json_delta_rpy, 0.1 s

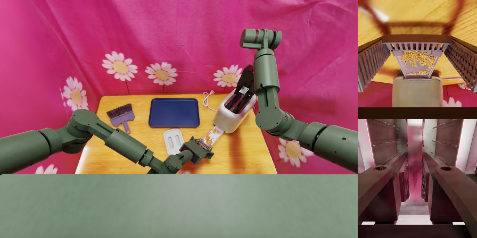R 552 -317 130, 0 0 -100, 68 73 0, 12. L 353 -136 19, 48 -46 -74, 68 73 -1, 66. Camera 63 7 745, 53 0 -85, 0 -100 0

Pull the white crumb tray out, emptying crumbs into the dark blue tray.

{"right": {"grip": 0.00}, "left": {"position": {"x": -3.5, "y": 3.2, "z": 0.0}, "grip": 0.68}}
